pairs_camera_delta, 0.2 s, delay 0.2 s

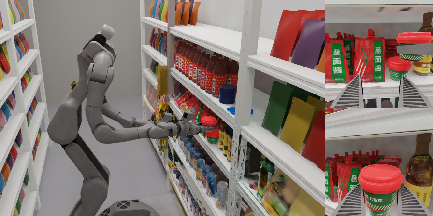R 276 105 1866, 80 -5 60, 58 29 -76, 83. L 188 136 1966, 97 8 22, 18 34 -92, 93. Base. Camera 864, 0 -94 -34

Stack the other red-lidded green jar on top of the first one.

R: position x=+10 y=-4 z=+12 rotation rx=-0.3 ry=+0.5 rz=+0.2 grip=-23 | L: position x=+0 y=+1 z=+1 rotation rx=-0.1 ry=-0.1 rz=+0.2 grip=+1 | base forward=+0 left=+0 turn_left=+0.0
